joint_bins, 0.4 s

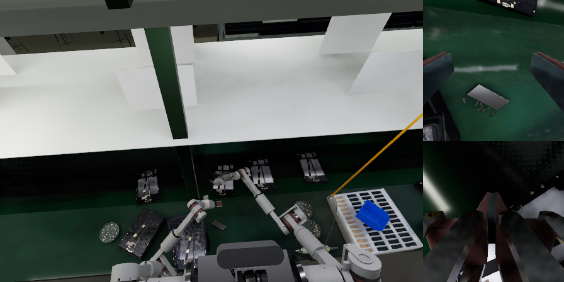R joints 145 -101 -121 -41 34 61 -26, 662 74 27, 38 45 -81, 77 -64 0, 0. L joints -101 -94 142 -119 -3 103 -57, 449 71 107, 31 -32 -90, -2 -94 33, 78. Camera -70 75 1355, 63 -2 -78, -6 -100 -3

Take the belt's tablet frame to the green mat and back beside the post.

123 132 128 118 128 132 129 0 128 128 128 128 128 128 128 255
